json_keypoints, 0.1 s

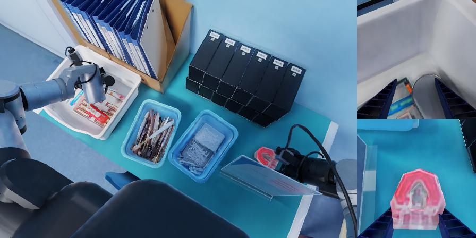R 419 -244 20, 1 61 -79, 100 -2 -1, 63. L 369 590 17, 26 64 -72, 90 -43 -6, 72. Camera 150 0 867, 27 16 -95, 50 -87 0
{"right": {"points": [418.6, -317.1, 115.0, 377.7, -243.2, 20.2, 460.6, -244.5, 19.8]}, "left": {"points": [337.5, 512.8, 102.8, 410.1, 570.3, 13.7, 327.5, 610.0, 19.3]}}

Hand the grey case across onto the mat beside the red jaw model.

{"right": {"points": [418.6, -316.9, 114.9, 369.3, -242.9, 20.2, 469.0, -244.4, 19.6]}, "left": {"points": [335.3, 510.3, 102.9, 408.0, 567.4, 13.7, 325.4, 607.3, 19.3]}}
